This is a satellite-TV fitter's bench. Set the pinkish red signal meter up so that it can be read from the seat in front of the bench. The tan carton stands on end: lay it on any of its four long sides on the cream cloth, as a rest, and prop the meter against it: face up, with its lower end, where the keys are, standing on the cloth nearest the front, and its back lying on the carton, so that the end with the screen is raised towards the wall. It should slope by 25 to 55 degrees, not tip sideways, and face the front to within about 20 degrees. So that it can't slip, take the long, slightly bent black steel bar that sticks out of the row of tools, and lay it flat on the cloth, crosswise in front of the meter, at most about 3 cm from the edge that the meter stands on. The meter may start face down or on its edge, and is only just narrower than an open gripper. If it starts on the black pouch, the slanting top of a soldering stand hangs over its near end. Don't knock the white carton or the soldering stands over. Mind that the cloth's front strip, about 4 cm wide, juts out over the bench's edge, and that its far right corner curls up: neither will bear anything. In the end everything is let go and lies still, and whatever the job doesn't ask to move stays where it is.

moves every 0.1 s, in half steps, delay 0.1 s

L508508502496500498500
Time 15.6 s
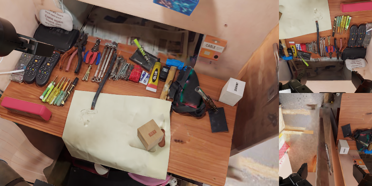C566 R608623278513587547404499528087 L436622334516587547406500533087

L532532502486498495500
L568568502471494489500
L602602499455490484500
L626632491441486481500
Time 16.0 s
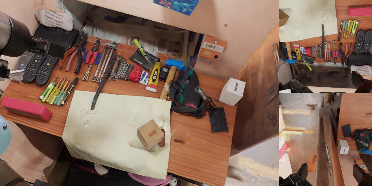C566 R608623278513587547404499528087 L444630335519591536405507530087

L637652479429482480500
L640662465419474482500
L640664453413468485500
L633658443409462491500
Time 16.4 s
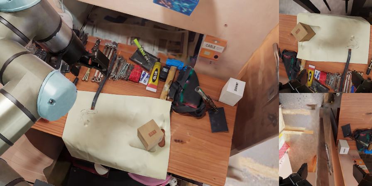C566 R608623278513587547404499528087 L468658330528596496405529509087

L623648435408460497500
L611632434410458501500
L595616439416460504500
L577598448424462508500
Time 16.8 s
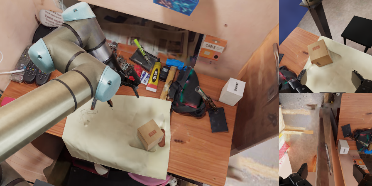C566 R608623278513587547404499528087 L490684319538579452408524468087

L560578459436470509500
L544556470452476509500
L527534483470486506500
L512516491486494503500
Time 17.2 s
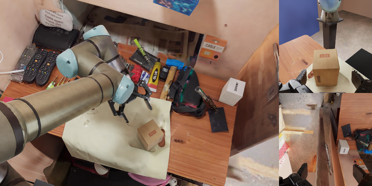C566 R608623278513587547404499528087 L501697312545559433416503446087

L504506498
hold
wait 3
L508506494500498500500
L513510485
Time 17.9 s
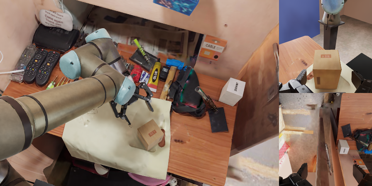C566 R608623278513587547404499528087 L502699311546557432417500444087

L517516479500496500500
L511512485
L509512485
L509512485
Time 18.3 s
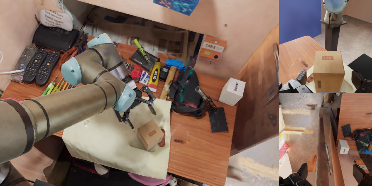C566 R608623278513587547404499528087 L505701308547557433418500443087

L511514483
L509512485
L507510488
L505510488
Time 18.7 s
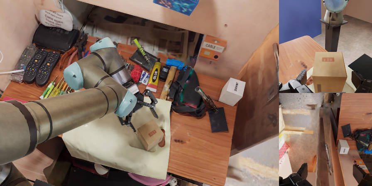C566 R608623278513587547404499528087 L507703306547557433418500443087

L505510490
L505508490
L506508492
L504506492
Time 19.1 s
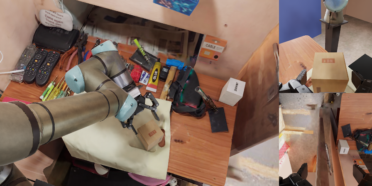C566 R608623278513587547404499528087 L508704304547557433418500443087

L504506492
L502506492
L502506494
L502506494
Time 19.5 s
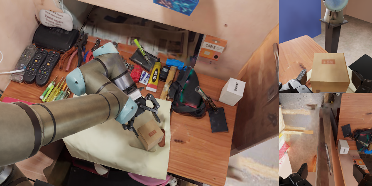C566 R608623278513587547404499528087 L508705303547557433418500443087

L504504496
L502504494
L502504496
L502504494
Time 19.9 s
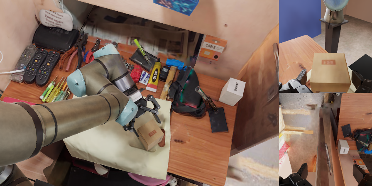C566 R608623278513587547404499528087 L509706302547557433418500443087

L502504496
L502504496
L502504496
L502504494
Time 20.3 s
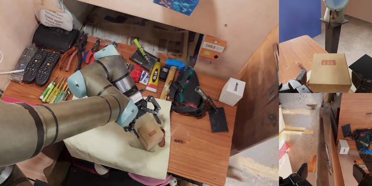C566 R608623278513587547404499528087 L509707302547557433418500443087

L502504494
L502504496
L502504496
L500502498500500502460
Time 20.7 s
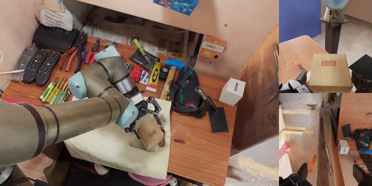C566 R608623278513587547404499528087 L510707301547557433418500443087

L500502498500500502460
L498500500500500500460
L500498500500500500460
L500500500500500500460
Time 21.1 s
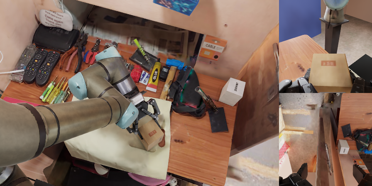C566 R608623278513587547404499528087 L510707301547557433418500443068

L500500500500500500460
L500500500500500500460
hold
hold
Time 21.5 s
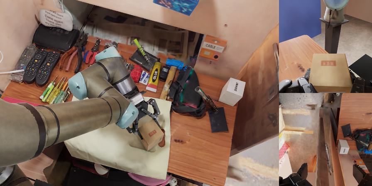C566 R608623278513587547404499528087 L510707301547557433418500443068

hold
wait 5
L500488500
L500476500
L500468500
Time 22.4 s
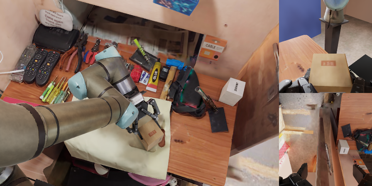C566 R608623278513587547404499528087 L510706300547557433418499443068

L500468500
L500468502
L502476502
L502488502
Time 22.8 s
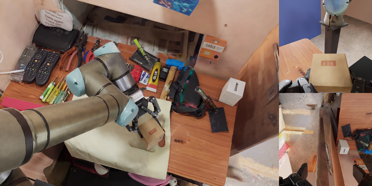C566 R608623278513587547404499528087 L510701300547557433418499443068

hold
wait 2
L500500502500500506490
L500498508501500522490
L499494518504500546490
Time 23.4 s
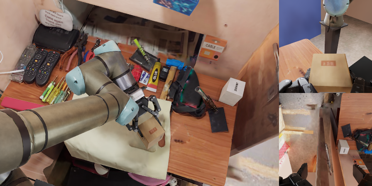C566 R608623278513587547404499528087 L510700301545559433418497443068

L493482528509498566490
L484464535516494577490
L474444539524490581490
L468428542530490577490
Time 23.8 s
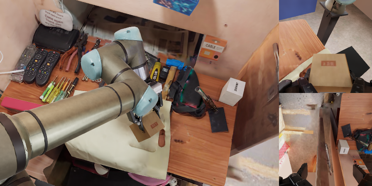C566 R608623278513587547404499528087 L508696306518576438427469440068

L466420540532490566490
L470426534529492551490
L479448521520494533490
L491476511509498514490
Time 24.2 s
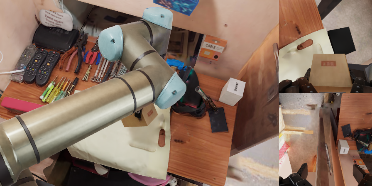C566 R608623278513587547404499528087 L502682313488588454446456428068

L498494502
hold
hold
hold
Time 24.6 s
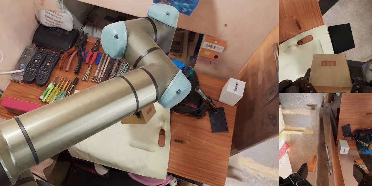C566 R608623278513587547404499528087 L501680314485589456448455427068

L498508502502500504490
L492528504509498514490
L485558511519496525490
L479584517530494534490
L475596523540494540490
L474598529548492542490
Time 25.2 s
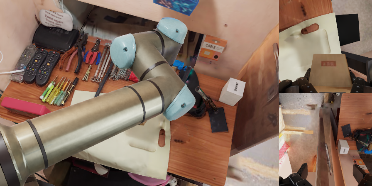C566 R608623278513587547404499528087 L499691316472590468457458420068

L474594535554492539490
L478584539556494533490
L486572537556496527490
L492556532551498519490
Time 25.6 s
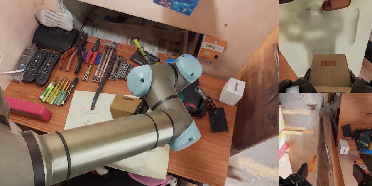C566 R608623278513587547404499528087 L494707323452588497469479407068

L495540526541498512490
L497524516526500507490
L498510506510500503490
L500504500
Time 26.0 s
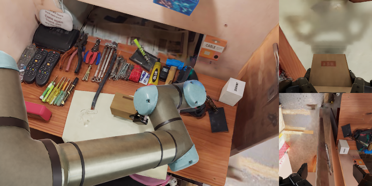C566 R608623278513587547404499528087 L493714327446582516471500404068

hold
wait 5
L500504500
L500508500
L500510500
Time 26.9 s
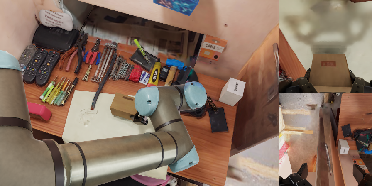C566 R608623278513587547404499528087 L493714327445582516471500404068

L500510500
L500510500
L498508500
L498508500
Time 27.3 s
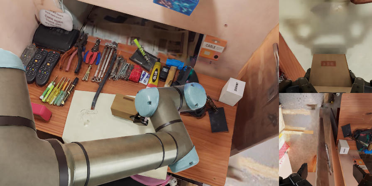C566 R608623278513587547404499528087 L494716327445582516471500404068

L498506500
L500506500
L500504500
L500506500
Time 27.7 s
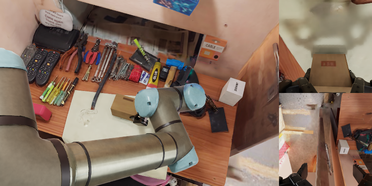C566 R608623278513587547404499528087 L494717327445582516471500404068

L500506500
L498506500
L498506500
L498506500
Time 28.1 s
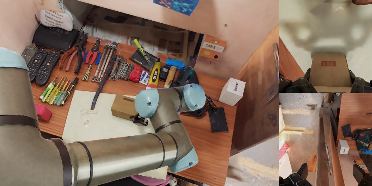C566 R608623278513587547404499528087 L494718327445582516471500404068

L500506500
L500506500
L500506500
L498504500
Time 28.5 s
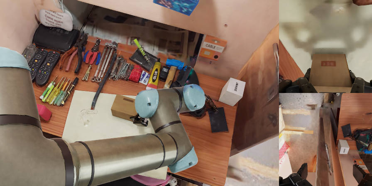C566 R608623278513587547404499528087 L494718327445582516471500404068

hold
hold
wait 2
L500500500502500500519
L500500500502500500519
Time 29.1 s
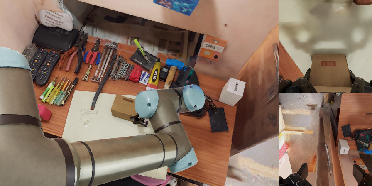C566 R608623278513587547404499528087 L493719327445582516471499404068

L500500500502500500519
L502500500500502498514
hold
hold
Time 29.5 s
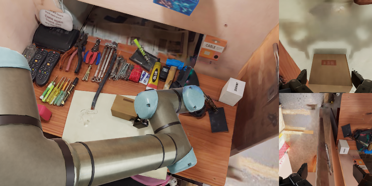C566 R608623278513587547404499528087 L493719327446582517470500405087

hold
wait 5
L504488498
L506476498
L508470498
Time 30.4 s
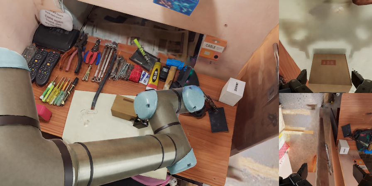C566 R608623278513587547404499528087 L494718327446582517470500405087

L508472498
L510470495498498502500
L512468495
L512468497
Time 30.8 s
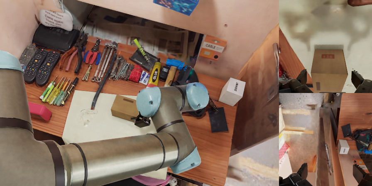C566 R608623278513587547404499528087 L495713326445582517470500405087

L508476498
L508474498
L508472496
L508478498
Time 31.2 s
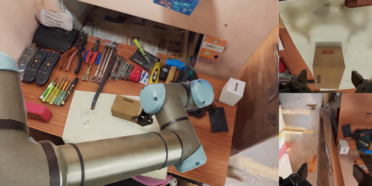C566 R608623278513587547404499528087 L497708326445582516470499404087

L504490500
hold
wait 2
L480496505
L427486520
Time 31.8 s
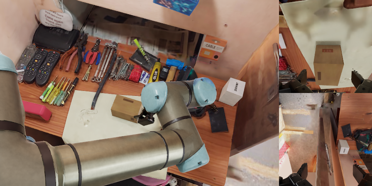C566 R608623278513587547404499528087 L497706326445582516470499404087

L352472534500498498500
L284466537500496498500
L239472522502494500500
L222484499502494502500
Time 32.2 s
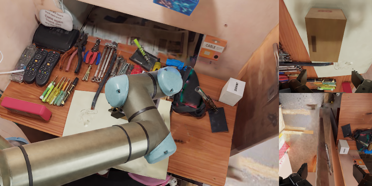C566 R608623278513587547404499528087 L469701331445582515472499404087

L228498474502494502500
L259510457
L311518452500496502500
L382516464
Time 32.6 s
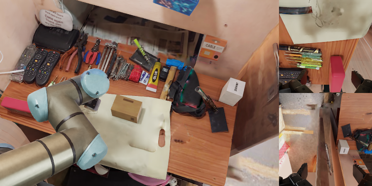C566 R608623278513587547404499528087 L421701326444581514475500403087

L449508483
L488502497
hold
hold
